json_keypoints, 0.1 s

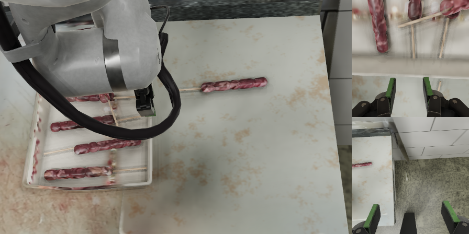R 350 -315 550, 48 1 -88, 0 -100 -1, 91. L 462 186 80, 0 2 -100, 99 15 0, 44. Camera -8 5 856, 48 14 -86, 6 -99 -12
{"right": {"points": [291.9, -316.2, 655.7, 349.7, -260.0, 551.0, 349.5, -370.7, 550.0]}, "left": {"points": [462.8, 183.6, 200.4, 494.0, 190.8, 80.4, 430.4, 180.9, 80.5]}}

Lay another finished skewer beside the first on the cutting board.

{"left": {"points": [433.0, 217.6, 213.3, 463.9, 222.4, 93.1, 400.6, 212.7, 93.5]}}
